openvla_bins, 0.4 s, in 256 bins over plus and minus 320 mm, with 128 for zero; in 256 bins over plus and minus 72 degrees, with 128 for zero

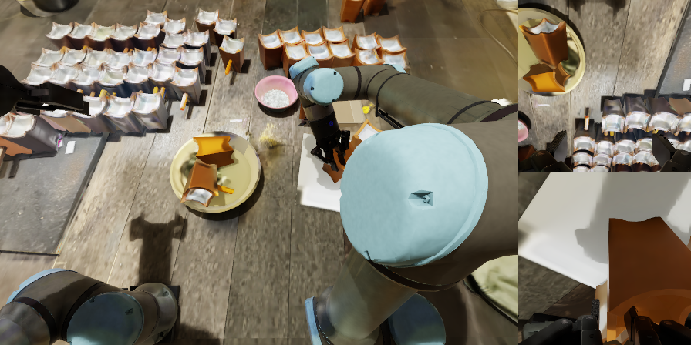R 249 -26 733, 44 80 41, 82 -54 18, 29. L -367 -118 437, 0 -4 100, -100 2 0, 88. Camera 770, 0 -42 -91

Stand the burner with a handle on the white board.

128 125 122 128 128 128 82 128 128 128 128 128 128 255
